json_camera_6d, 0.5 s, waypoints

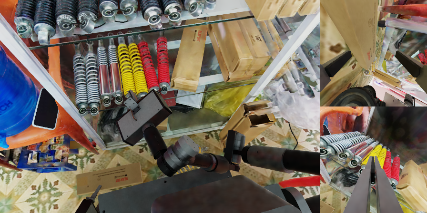R -95 -42 690, -38 -62 69, 75 -64 -16, 0. L -288 426 1031, 31 -60 73, -8 -79 -61, 82. Camera 1210, 0 -45 -89
{"right": {"position": [-0.095, -0.042, 0.690], "rotation": [-0.539, -0.454, -0.710, 0.750, -0.641, -0.159], "gripper": 0.000}, "left": {"position": [-0.288, 0.426, 1.031], "rotation": [-0.946, -0.133, 0.297, -0.082, -0.785, -0.614], "gripper": 0.082}}

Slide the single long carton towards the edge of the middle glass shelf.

{"right": {"position": [-0.095, -0.042, 0.690], "rotation": [-0.539, -0.454, -0.710, 0.750, -0.641, -0.159], "gripper": 0.000}, "left": {"position": [-0.290, 0.421, 1.001], "rotation": [-0.947, -0.132, 0.294, -0.078, -0.792, -0.606], "gripper": 0.082}}
